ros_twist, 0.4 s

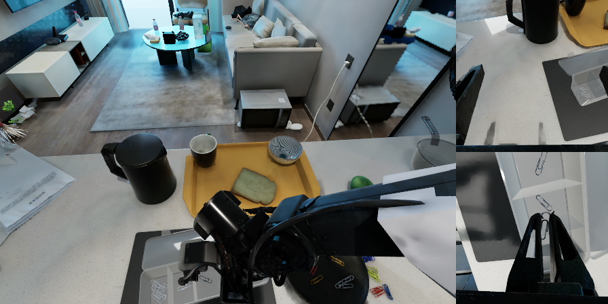R 267 37 115, 8 28 -96, 100 -5 7, 7. L 148 322 285, 96 -7 -26, -10 -99 -8, 101. Camera 170 37 573, 68 -1 -74, 0 -100 0

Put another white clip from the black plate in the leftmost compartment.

right_twist: {linear: {x: -0.020, y: 0.257, z: -0.006}, angular: {x: 0.28, y: -0.04, z: -0.36}}
right_gripper: {position: 0.000}
left_twist: {linear: {x: 0.000, y: 0.000, z: 0.000}, angular: {x: 0.00, y: 0.00, z: 0.00}}
left_gripper: {position: 0.101}
